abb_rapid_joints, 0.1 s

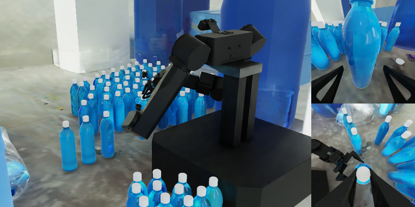R joints -34 8 41 -83 -34 24 57, 470 76 322, 32 68 -66, 90 -43 0, 29. L joints 18 -28 -41 65 22 -31 16, 449 103 189, 56 -81 -20, -82 -57 1, 99. Camera -976 1230 954, 71 -61 -34, -65 -76 0
T_ROB_R: MoveAbsJ [-33.6,7.7,41.1,-82.8,-33.8,23.6,56.5], vmax, fine, tool0;
T_ROB_R: g_MoveTo 29.4;
T_ROB_L: MoveAbsJ [18.2,-27.8,-40.5,65.2,21.7,-31.1,15.6], vmax, fine, tool0;
T_ROB_L: g_MoveTo 99.2;

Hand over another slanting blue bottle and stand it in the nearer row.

T_ROB_R: g_MoveTo 0.0;
T_ROB_L: MoveAbsJ [20.4,-24.7,-41.3,62.6,20.8,-30.0,14.3], vmax, fine, tool0;
T_ROB_L: g_MoveTo 100.0;
